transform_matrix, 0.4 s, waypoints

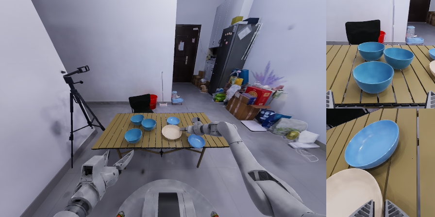R 669 -143 31, 62 48 -62, 20 -86 -46, 13. L 340 251 180, 93 -2 -36, -2 -100 2, 119. Base. Camera 37 25 629, 86 0 -50, 0 -100 0
right matrix: 0.756 0.202 0.622 0.669 -0.161 -0.865 0.476 -0.143 0.634 -0.460 -0.621 0.031; gripper: 0.013
left matrix: 0.356 -0.018 0.934 0.340 0.008 -1.000 -0.023 0.251 0.934 0.016 -0.356 0.180; gripper: 0.119
base: 0.000 0.000 0.000

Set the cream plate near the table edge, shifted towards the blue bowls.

right matrix: 0.752 0.205 0.626 0.672 -0.157 -0.868 0.472 -0.143 0.640 -0.453 -0.621 0.031; gripper: 0.000
